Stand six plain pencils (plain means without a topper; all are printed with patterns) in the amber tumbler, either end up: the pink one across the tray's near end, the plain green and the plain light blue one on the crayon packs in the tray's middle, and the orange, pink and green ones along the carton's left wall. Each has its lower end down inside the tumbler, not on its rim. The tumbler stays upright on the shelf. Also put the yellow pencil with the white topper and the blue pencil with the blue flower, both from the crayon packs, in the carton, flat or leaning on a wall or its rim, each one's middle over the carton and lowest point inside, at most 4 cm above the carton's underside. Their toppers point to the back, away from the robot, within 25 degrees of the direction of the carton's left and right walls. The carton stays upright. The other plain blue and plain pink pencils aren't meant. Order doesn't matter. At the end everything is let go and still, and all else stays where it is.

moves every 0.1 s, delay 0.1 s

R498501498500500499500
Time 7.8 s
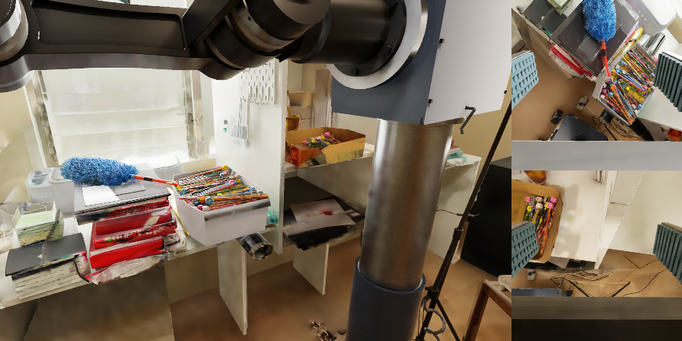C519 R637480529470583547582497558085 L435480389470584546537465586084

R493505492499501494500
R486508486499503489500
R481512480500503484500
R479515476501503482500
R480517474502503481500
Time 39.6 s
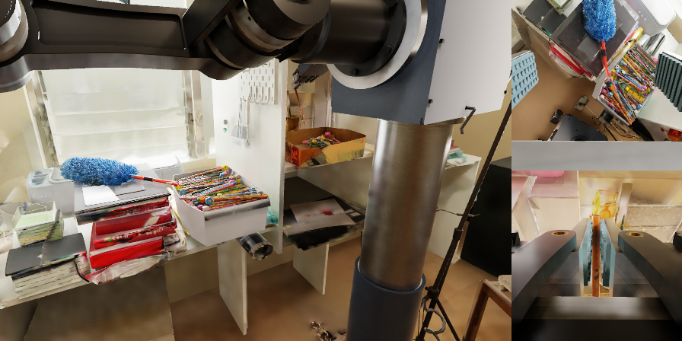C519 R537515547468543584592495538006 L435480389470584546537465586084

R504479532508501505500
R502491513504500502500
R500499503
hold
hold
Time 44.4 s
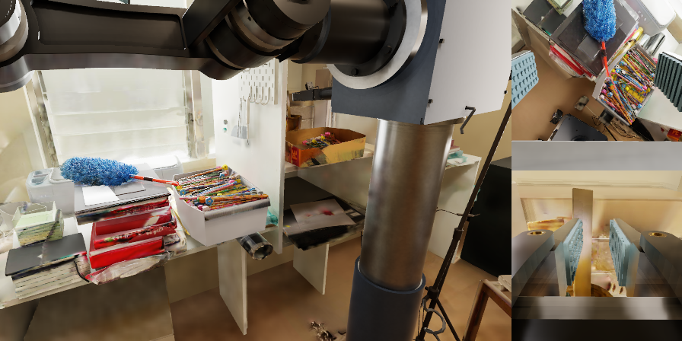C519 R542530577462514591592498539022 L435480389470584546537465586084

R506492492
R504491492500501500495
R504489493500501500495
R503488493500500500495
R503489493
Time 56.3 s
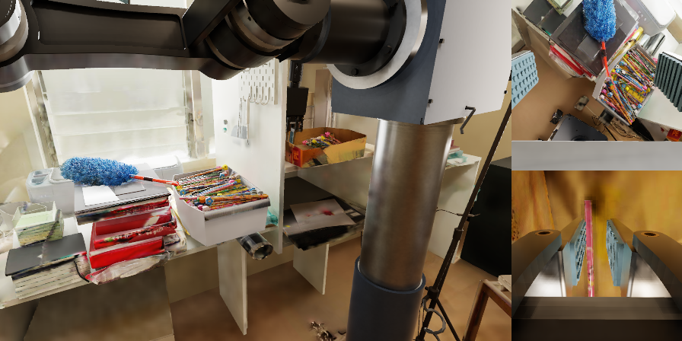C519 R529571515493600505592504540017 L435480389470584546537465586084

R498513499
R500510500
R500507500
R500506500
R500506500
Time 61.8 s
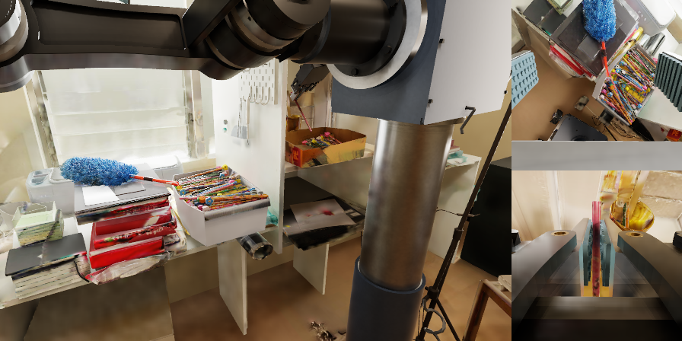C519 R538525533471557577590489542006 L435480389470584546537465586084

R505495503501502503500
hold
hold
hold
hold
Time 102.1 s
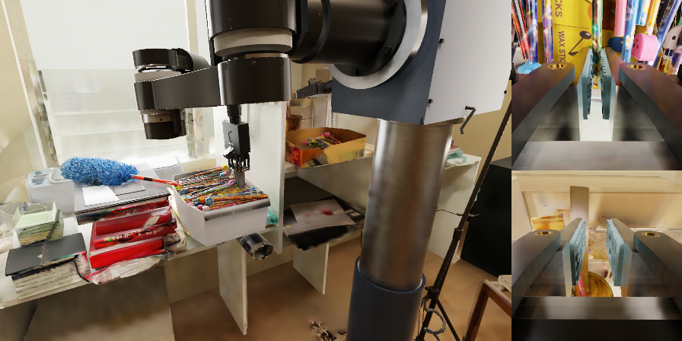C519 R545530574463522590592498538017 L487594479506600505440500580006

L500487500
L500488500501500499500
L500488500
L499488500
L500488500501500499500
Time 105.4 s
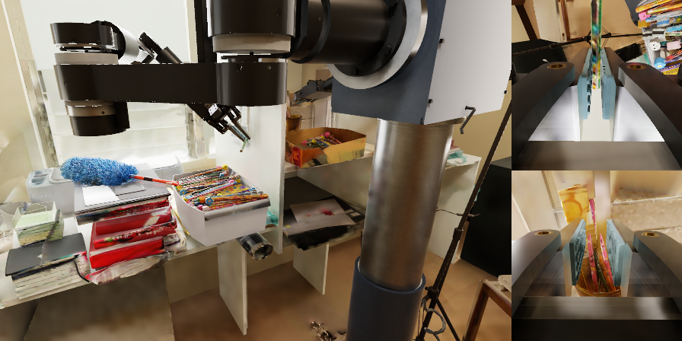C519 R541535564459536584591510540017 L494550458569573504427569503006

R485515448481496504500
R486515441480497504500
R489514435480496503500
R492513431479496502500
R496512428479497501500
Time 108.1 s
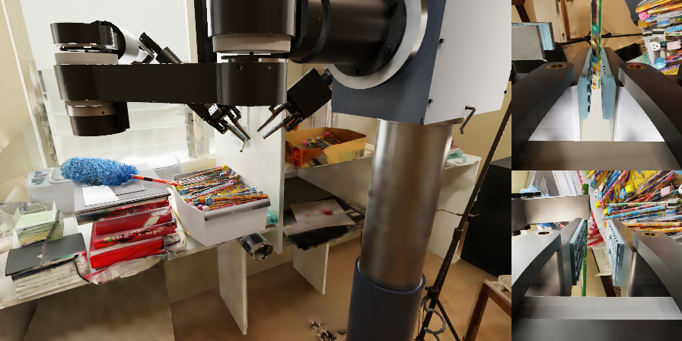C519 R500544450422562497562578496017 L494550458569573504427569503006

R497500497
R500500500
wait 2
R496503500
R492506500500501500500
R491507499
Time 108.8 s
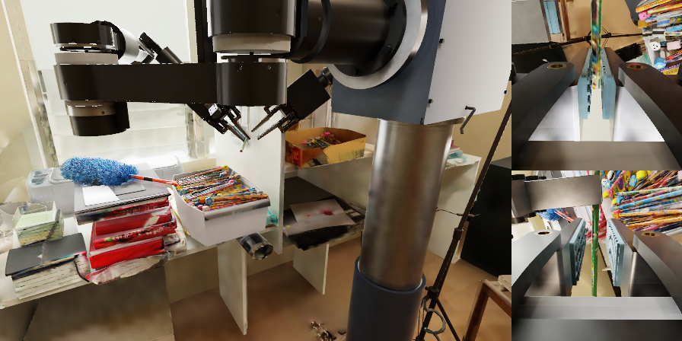C519 R498545449421561497562579495017 L494550458569573504427569503006

R491507499
R490508499499501500500
R490508499
R491508499
R491507499499501500500
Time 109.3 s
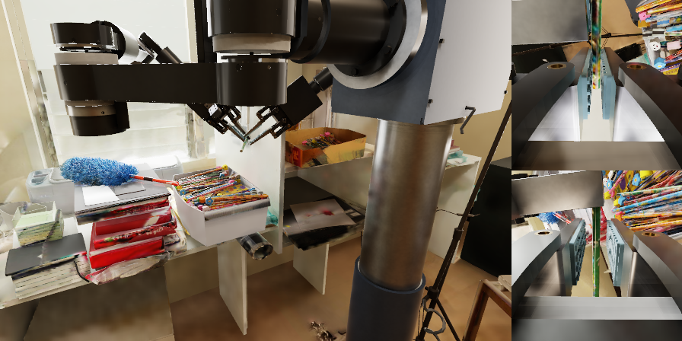C519 R493549450421562497562578493017 L494550458569573504427569503006

R495504499499501500495
R499501499500500500495
R500500500500500500493
R500500500500500500495
R500500500500500500495
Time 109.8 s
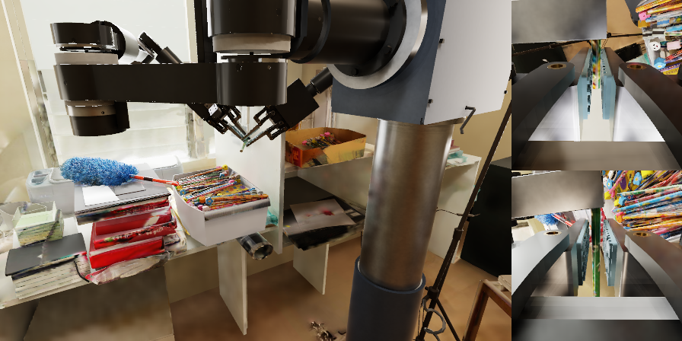C519 R492550449421562498562578492007 L494550458569573504427569503006

R500500500500500500495
R500500500500500500495
R500500500500500500495
R500500500500500500495
R500500500500500500507
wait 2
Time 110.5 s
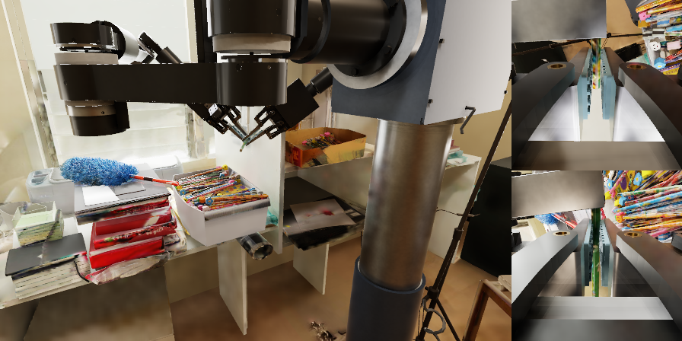C519 R492550449421561498561579493005 L494550458569573504427569503006

hold
L500500500500500500514
L500500500500500500507
L500500500500500500505
hold
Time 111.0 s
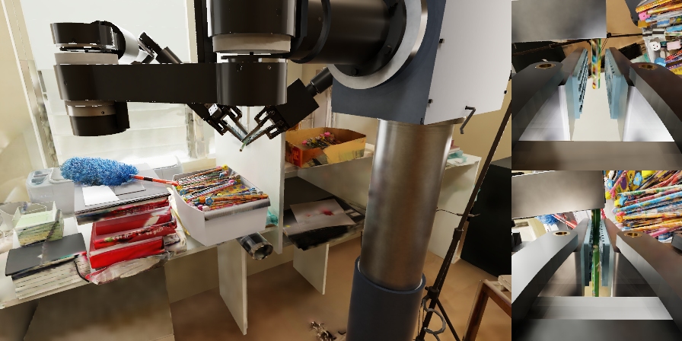C519 R492550449421561498561579492005 L494550458569573504427569503013

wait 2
L496496500
L492493500
L495495500
L496495499
L494493499
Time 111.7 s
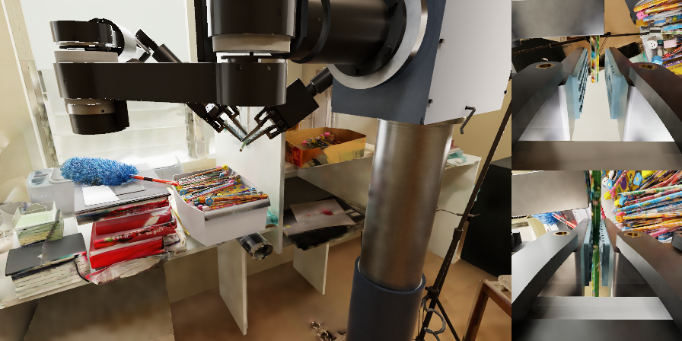C519 R492550449421561498561579492005 L492548457569573504427569502013

L494494500
R502495500 L494494498
R504490500 L493492494
R504488501 L492491493
R505488501 L492491493
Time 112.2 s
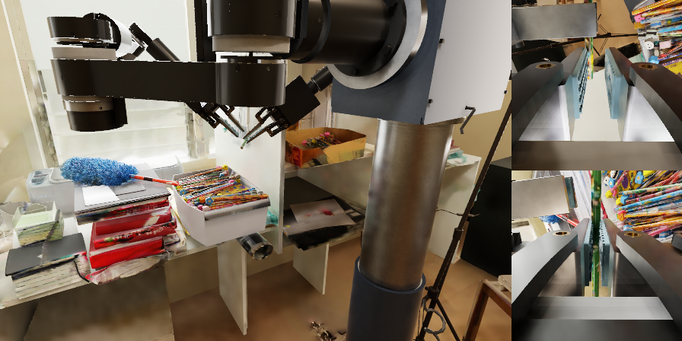C519 R493547449421561497561579492005 L488544456569573505427569502013

R505487501 L493491493
R505487501 L493492494
R503493501 L495495497
R501498500 L499498499
hold
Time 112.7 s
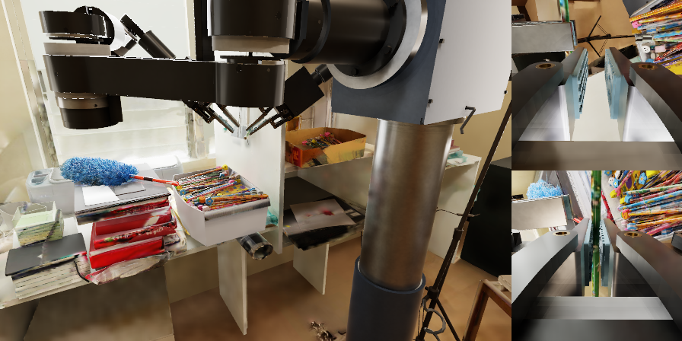C519 R495542449421561497561579492005 L485541453569573504427569502013

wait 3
R508505503499501497500
R529516509499505490500
R554526514499508483500
R569529514498509479500
R568525511499508480500
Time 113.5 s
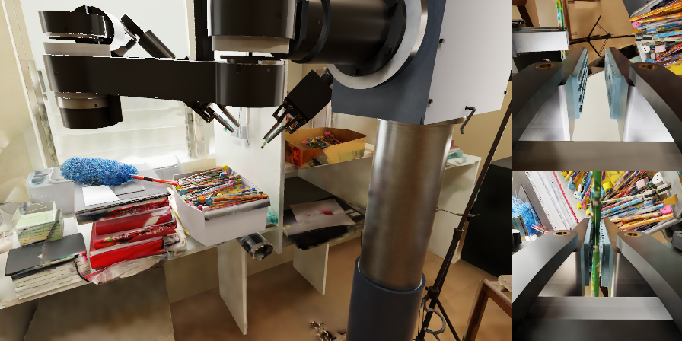C519 R515552453437577503576563484005 L485541453569573505427569502013

R548515506500505487500
R520505503500502495500
R504500501
hold
hold
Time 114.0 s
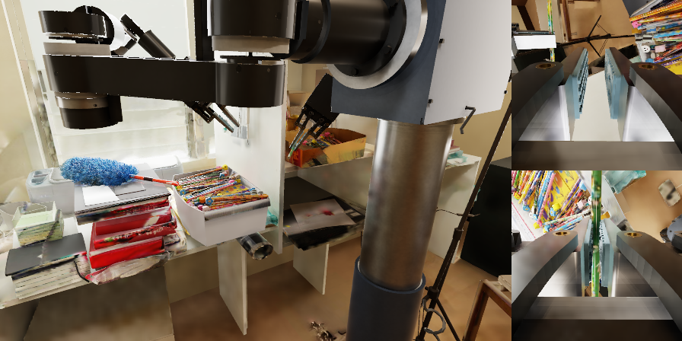C519 R526556455446584505582554480005 L485541453569573505427569502013

hold
R506492523506501499500
R522469570519504497500
R536447599528507495500
R533449579523507496500
R516474534510504499500
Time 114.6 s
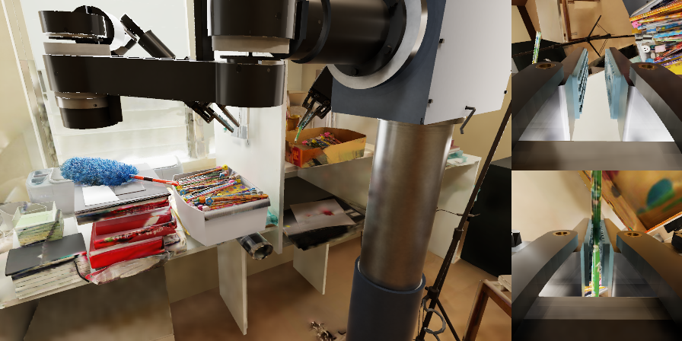C519 R537542483452582531584554489005 L485541453569573505427569502013

R503494507
hold
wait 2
R499499504501499499500
R498498513506496497500
R497496526512494495500
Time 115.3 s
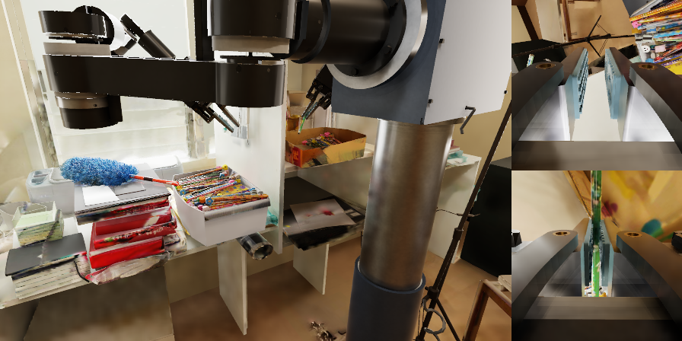C519 R539537490453580538585552495005 L485541453569573505427569502013

R496493537517492493500
R495491544520491490500
R496489549522491488500
R498486551523491486500
R500484550523492484500
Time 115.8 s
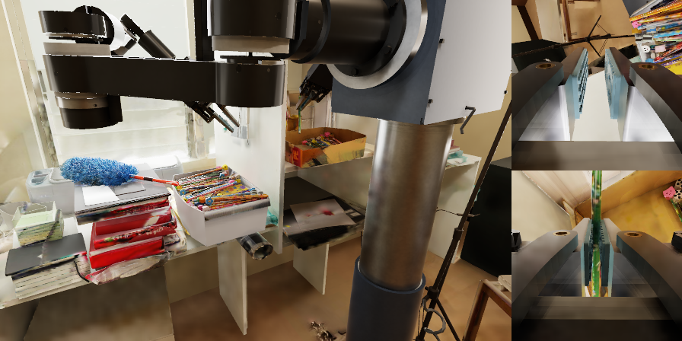C519 R537532514460570560592530527005 L485541453569573505427569502013

R502484546522493484500
R503485539519495485500
R504486532515497487500
R503489524511498490500
R502494514507499494500
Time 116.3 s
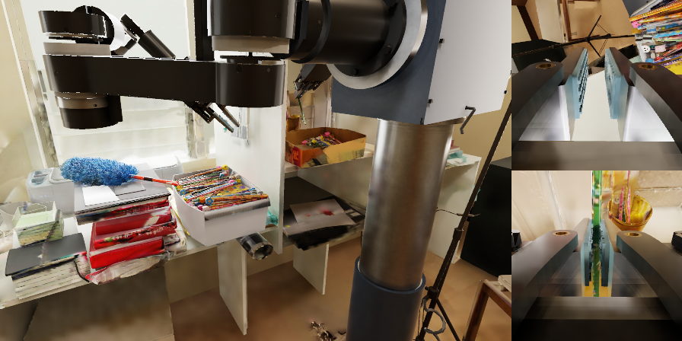C519 R539524533471556577592494539005 L485541453569573505427569502013

R501498505503499498500
hold
hold
hold
hold
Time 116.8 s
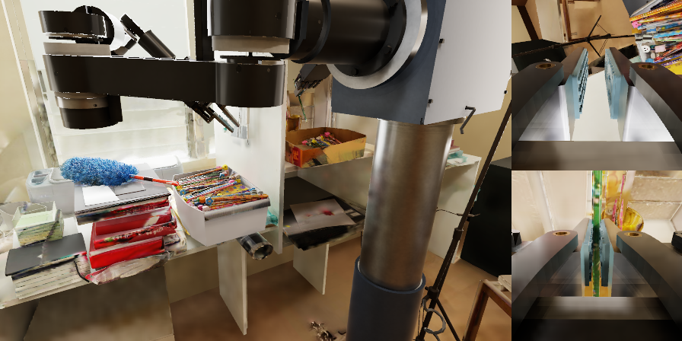C519 R539523534471555579592491539005 L485541453569573505427569502013

R498499506500500501500
R494496522502501504500
R492492542506501508500
R493490558509501511500
R498489568511502511500
R505489570513501509500
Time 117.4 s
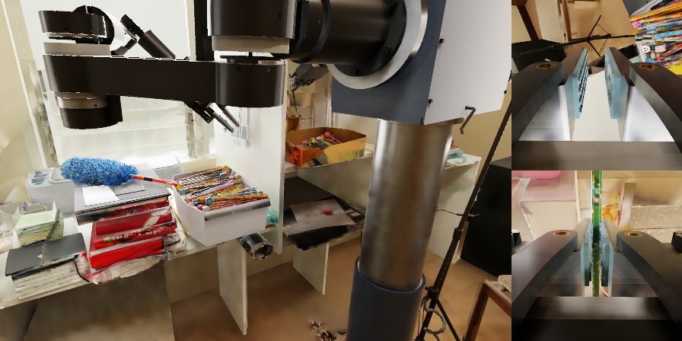C519 R536518557465540585593500538005 L485541453569573505427569502013

R511490565514500506500
R515493555513500503500
R514496540510500502500
R509499524506500501500
R504500509
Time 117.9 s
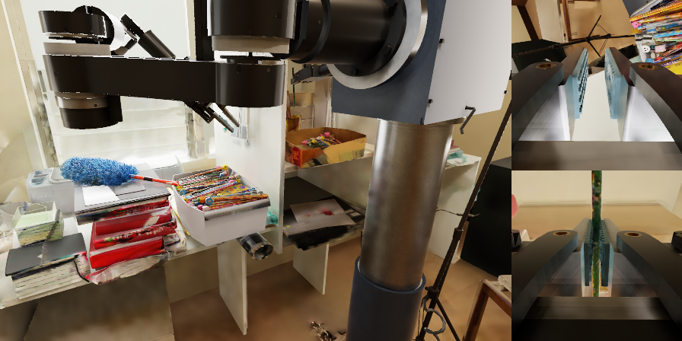C519 R541515581463520591593498538005 L485541453569573505427569502013

hold
hold
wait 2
R500506500
R500511499
R500514499
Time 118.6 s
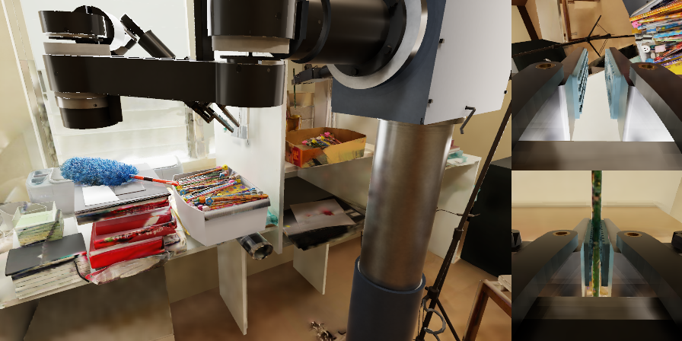C519 R542517583463519591593498538005 L485541453569573505427569502013

R500514500
R500514499
R500514499
R500514499
R501514500
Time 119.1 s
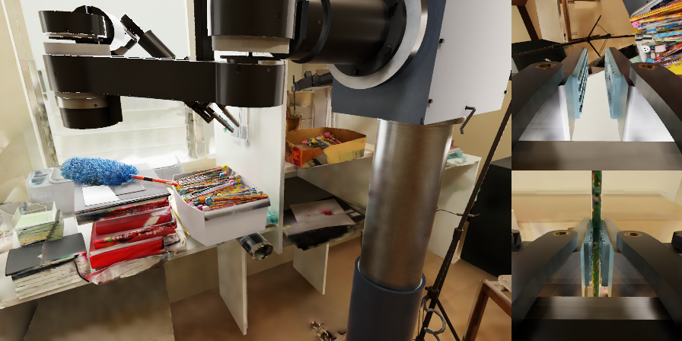C519 R542523582463519591592498538005 L485541453569573505427569502013

R501514500
R501514500
R500514499
R500514499
R500513499
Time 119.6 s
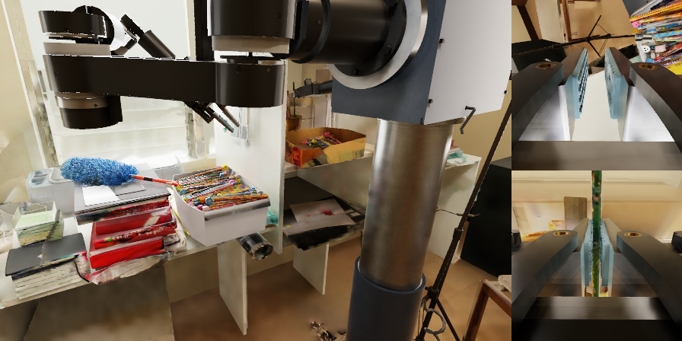C519 R542531582463519591592498538005 L485541453569573505427569502013

R500513499
R500514500
R500514500
R501514499
R501514499
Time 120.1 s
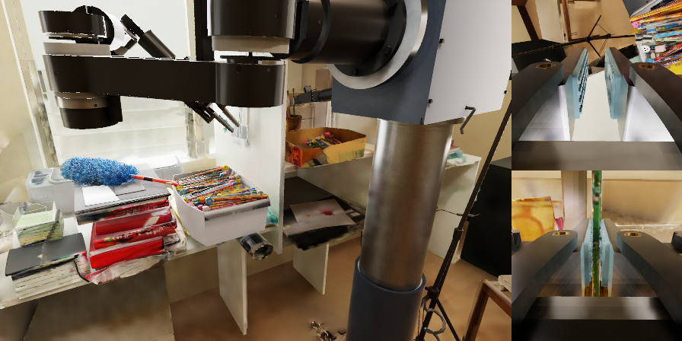C519 R542538582463519591592498538005 L485541453569573505427569502013

R500514499
R500513499
R500508500
R500503500500500500519
R500500500500500500519
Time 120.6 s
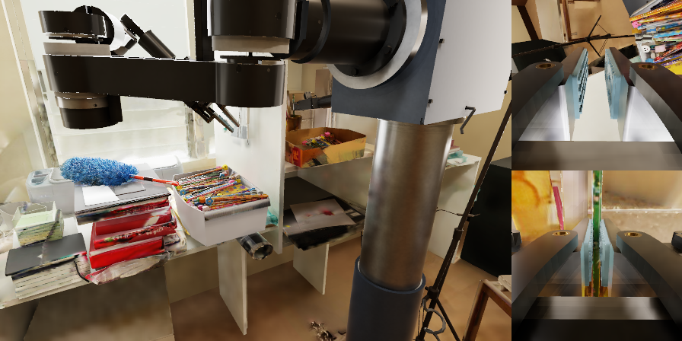C519 R542543581463519591592498538008 L485541453569573505427569502013

R500500500500500500516
R500500500500500500505
hold
hold
hold
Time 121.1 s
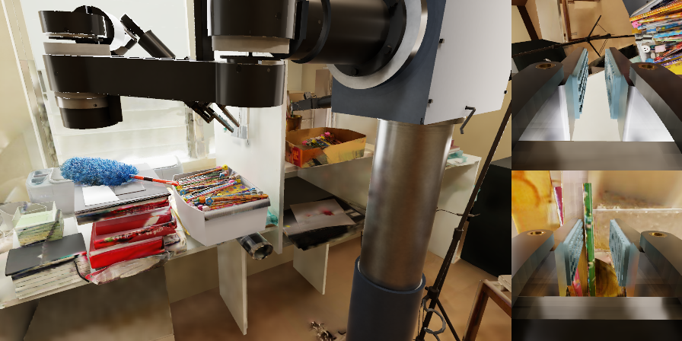C519 R542543581463519591592498538022 L485541453569573505427569502013

R502496497
R504493493
R505492491
R505492491
R505491492501500500495
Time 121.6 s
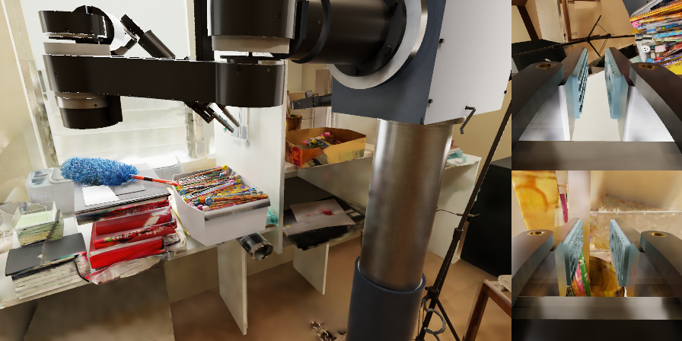C519 R543540578463520591592499538022 L485541453569573505427569502013

R504489493501500500495
R504489494500500500495
R503489494
R502494497
R501498499
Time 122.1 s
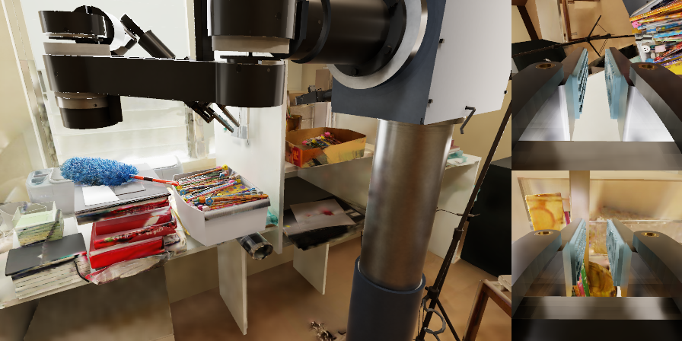C519 R545535575462519591592498538017 L485541453569573505427569502013

hold
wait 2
L498503501500501501500
L495509504502503503500
L490517507505506506500
L484526510507509510500
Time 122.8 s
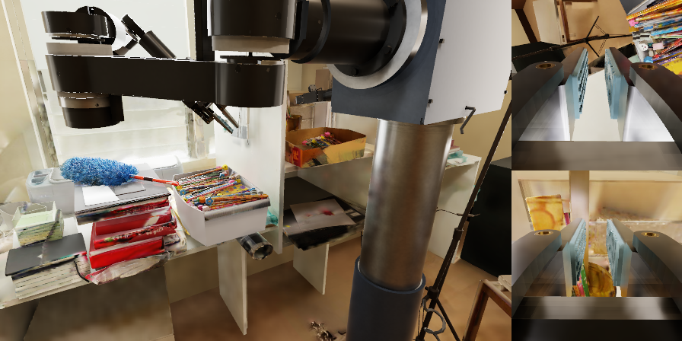C519 R545535575463519591592498538017 L483544455566575504425565509013

L480532513509511512500
L476536515509514514500
L471539515509517516500
L468539515509519517500
L465538515509520518500
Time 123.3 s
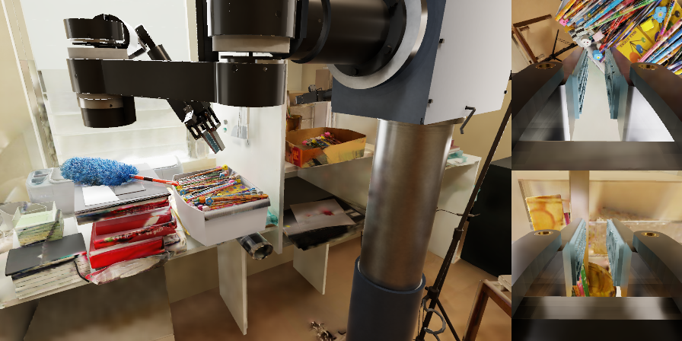C519 R545535575463519591592498538017 L469563462544590503418539542013

L464536515507522518500
L463533514506523518500
L464529513504523517500
L464524511502522516500
L469520510501521514500
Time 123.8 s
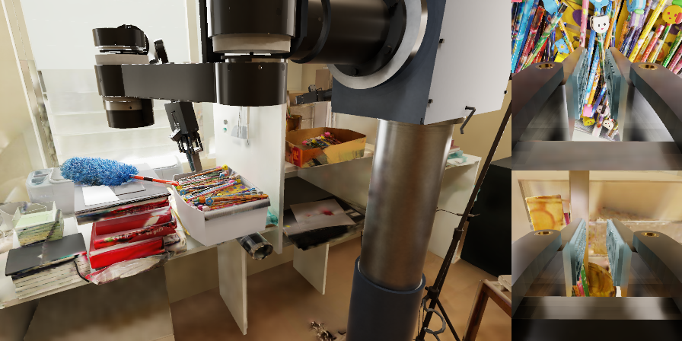C519 R545535575463519591592498538017 L449579469514599500436509577013

L473516508501518512500
L478511506500515510500
L483507505499511508500
L491504503500506505500
L497502501
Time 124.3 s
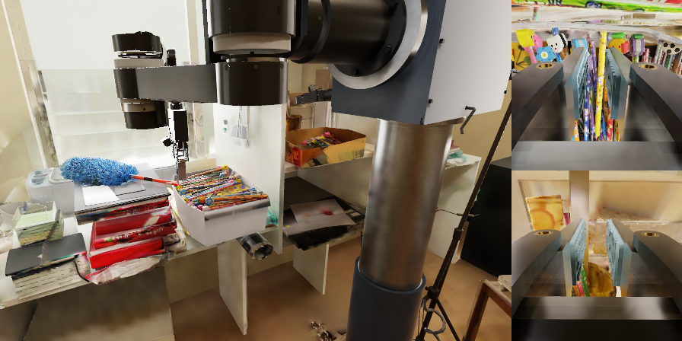C519 R545535575463519591592498538017 L439584472497600499456500590013

hold
hold
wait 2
L501503502500501499500
L503506503
L503507503500501498500
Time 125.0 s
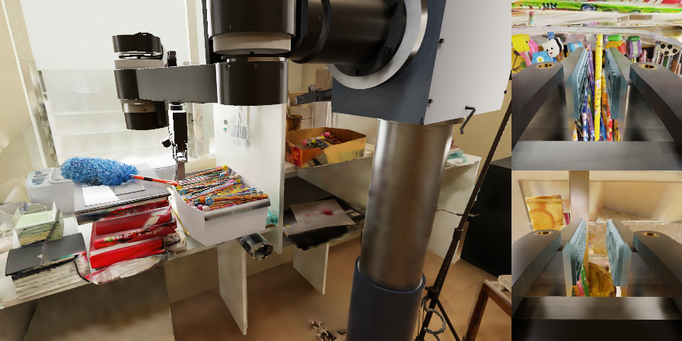C519 R545535575463519591592498538017 L439585473497600499457500590013

L503506502
L502505502
L502505502501500499500
L502505502
L501503501
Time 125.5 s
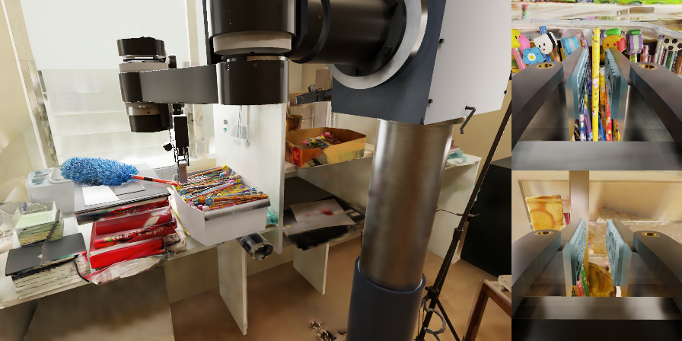C519 R545535575463519591592498538017 L439589474499600500458500591013

L501503501500501499500
L502503501
L502503501
L501503501
L501503501500500499500
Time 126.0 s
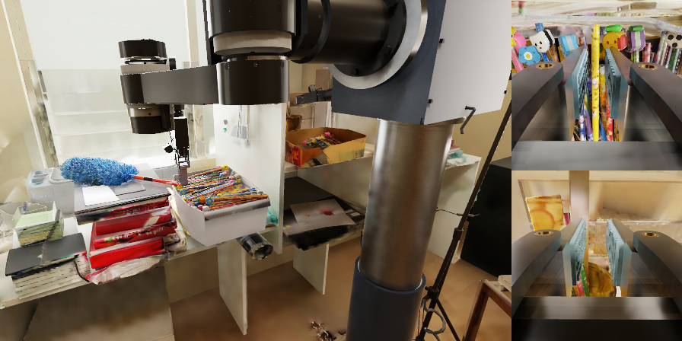C519 R545535575463519591592498538017 L440590474500600500459500591013

L502503501
L501502501
L501501501500501499500
L501502501
L501503500
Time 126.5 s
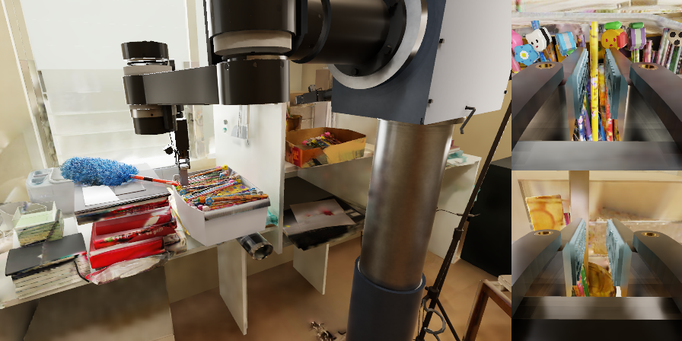C519 R545535575463519591592498538017 L440591475502600500460501592013

L500502500
L500502500
L500502500
L500503500
L501503500
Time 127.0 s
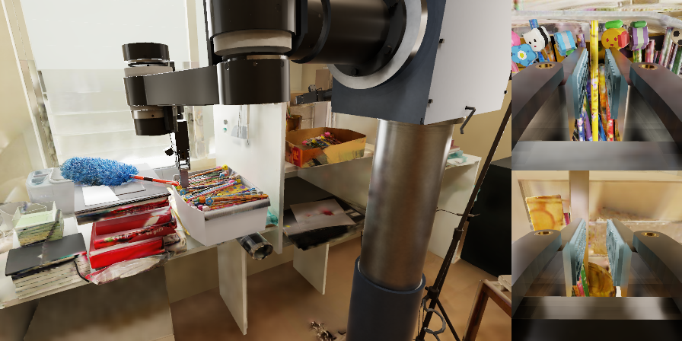C519 R545535575463519591592498538017 L441592475502600500460501592013

L500502500
hold
hold
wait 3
L500501500501499501500
L500503500
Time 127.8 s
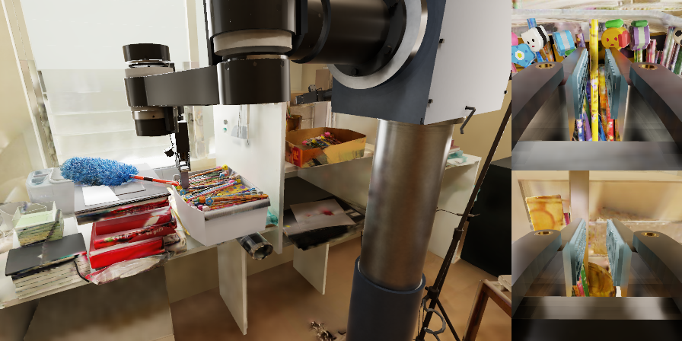C519 R545535575463519591592498538017 L441593475502600500460500591013

L500502499
L501501498
L501501497
L500501498
L500501499
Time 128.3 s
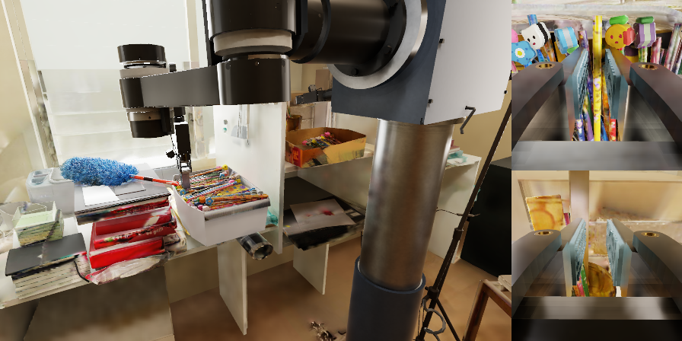C519 R545535575463519591592498538017 L442594474502600501459500591013

L500502499
L500503500
L500502500
L500502500
L500503500
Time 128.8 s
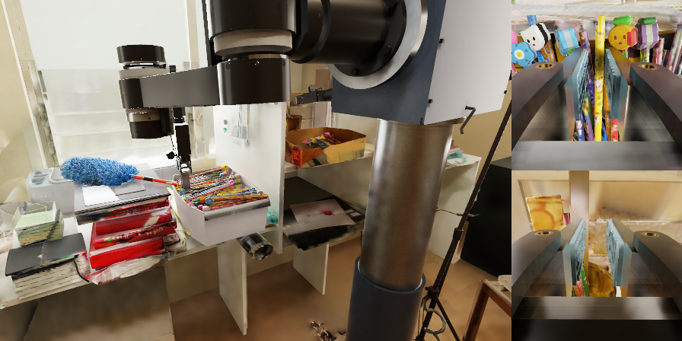C519 R545535575463519591592498538017 L442595474502600501459500591013

L500503500
L500503500
L500502500501500500495
L500502500501500500495
L500502499500500500495
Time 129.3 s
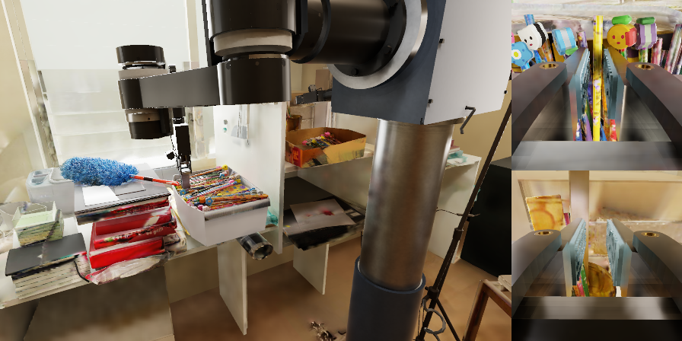C519 R545535575463519591592498538017 L441595475502600503459498591007

L501500499499501500495
L500499499500500500495
hold
hold
hold
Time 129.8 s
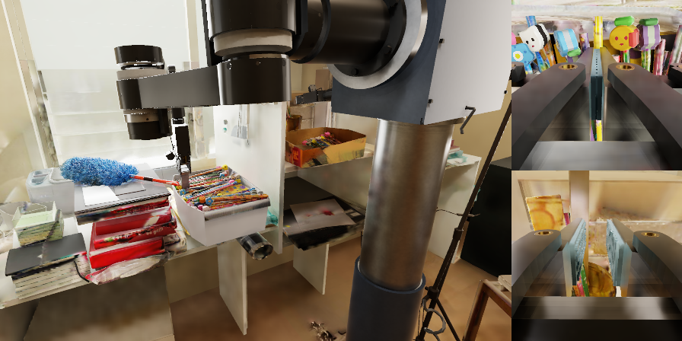C519 R545535575463519591592498538017 L441595474502600502459499591000

hold
L500500500500500500507
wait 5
L498496499499500500500
L497492499
L497494499
L497498499
L498500499
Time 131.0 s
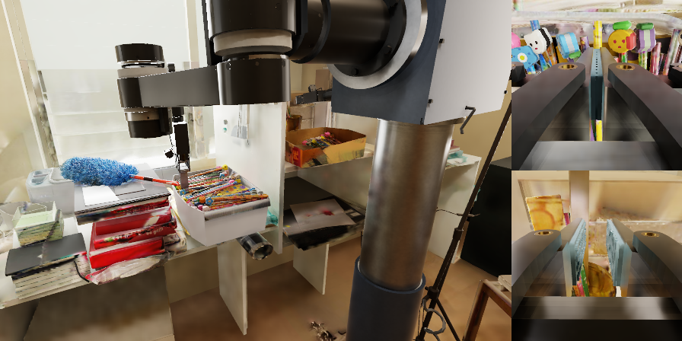C519 R545535575463519591592498538017 L440594474501600501459499591000

L498500499
L497500500
L497500500
L498499499
L498499499
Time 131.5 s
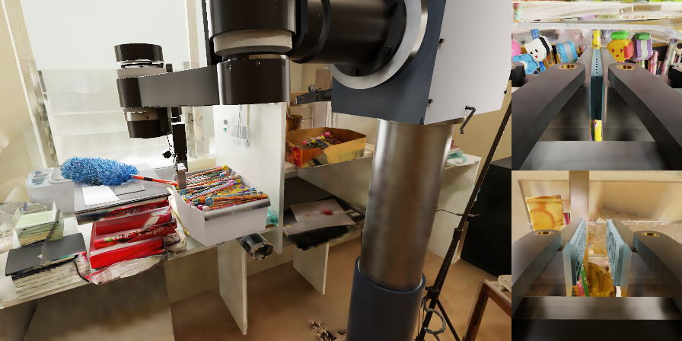C519 R545535575463519591592498538017 L439594473501600501459499591000

L498500499
L498500499
L498500499
L498500500
hold
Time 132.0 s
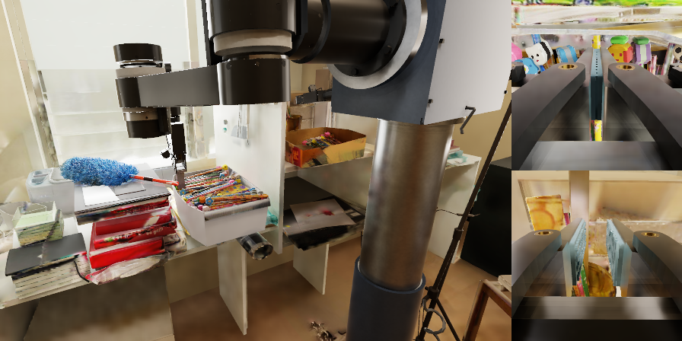C519 R545535575463519591592498538017 L438593473501600501459499591000

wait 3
L500501500
L500502500
L501502500
L500502500
L500503499499499500500
L501503499
L501502500
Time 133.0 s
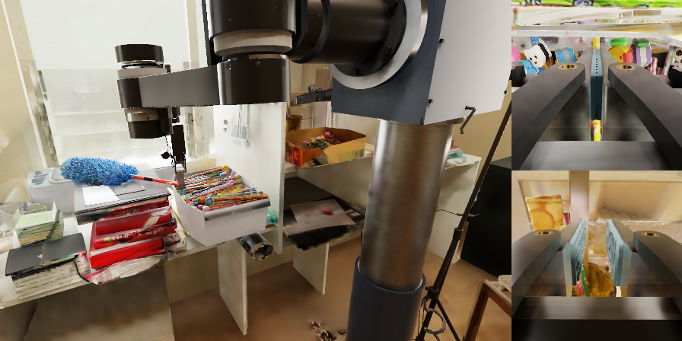C519 R545535575463519591592498538017 L438594473502600501459500591000

L500502500
L500501500500499500514
L501501500500499500511
L500500500500500500509
hold
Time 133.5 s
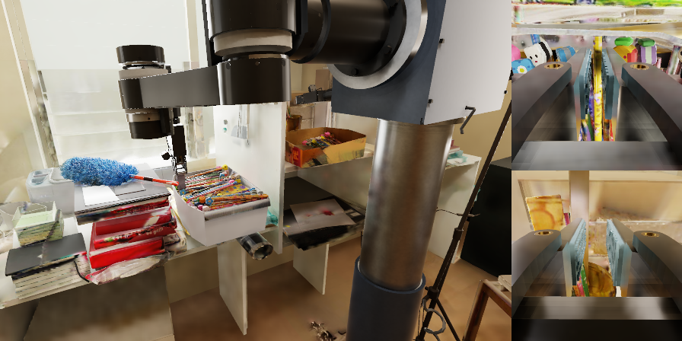C519 R545535575463519591592498538017 L438595473502600500458500591009

hold
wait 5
L500500501
L499500502501499500500
hold
L499500502
